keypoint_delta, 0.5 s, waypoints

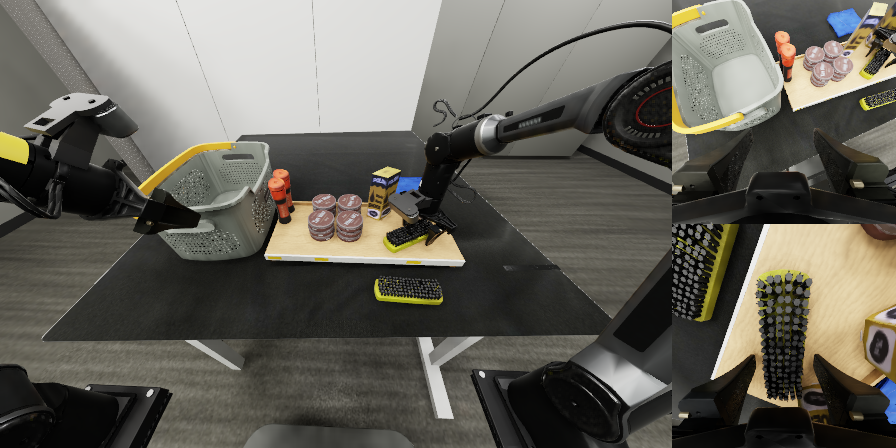R 215 379 374, 0 100 -2, -47 2 88, 79. L -256 188 234, 22 80 56, 93 0 -37, 83. Camera 439, -1 68 73, 100 1 0

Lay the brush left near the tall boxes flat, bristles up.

R501505499502500496498500504 L500500500504500498496500502
